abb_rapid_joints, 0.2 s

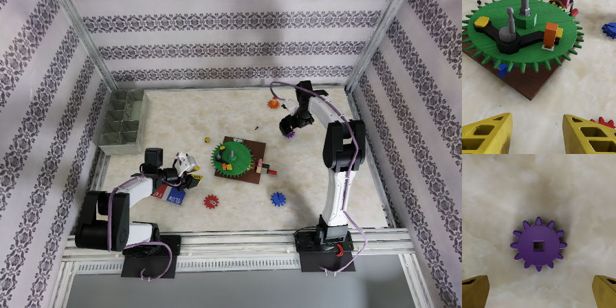R joints 6 123 100 -53 -4 -22, 466 -250 62, 22 10 -97, 46 -89 1, 74. L joints -4 76 23 2 54 39, 244 144 84, 29 -84 -46, -93 -37 9, 36. Camera -177 22 957, 50 0 -87, -2 -100 -1
T_ROB_R: MoveAbsJ [5.9,123.5,99.6,-52.7,-4.3,-22.3], vmax, fine, tool0;
T_ROB_R: g_MoveTo 74.4;
T_ROB_L: MoveAbsJ [-3.6,75.7,23.0,1.8,53.8,38.7], vmax, fine, tool0;
T_ROB_L: g_MoveTo 35.7;

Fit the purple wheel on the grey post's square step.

T_ROB_R: MoveAbsJ [5.5,123.6,98.7,-51.9,-5.8,-22.7], vmax, fine, tool0;
T_ROB_R: g_MoveTo 75.0;
T_ROB_L: g_MoveTo 35.4;
